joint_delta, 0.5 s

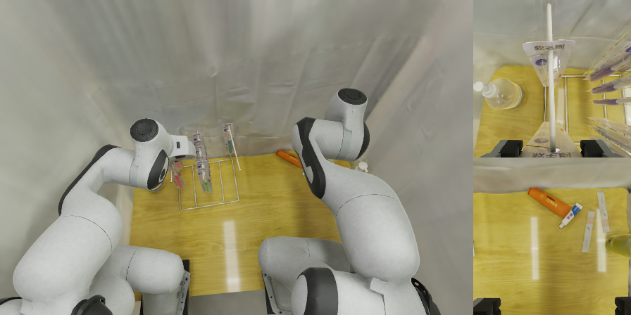R joints -7 -36 -11 -152 -8 116 31, 329 -348 347, -2 -1 -100, 3 -100 0, 78. L joints -10 -39 0 -164 6 137 25, 353 177 310, 21 3 -98, 10 -99 -1, 41. Camera -91 -42 1126, 48 -2 -88, -5 -100 -1

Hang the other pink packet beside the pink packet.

L514586505535513580504496
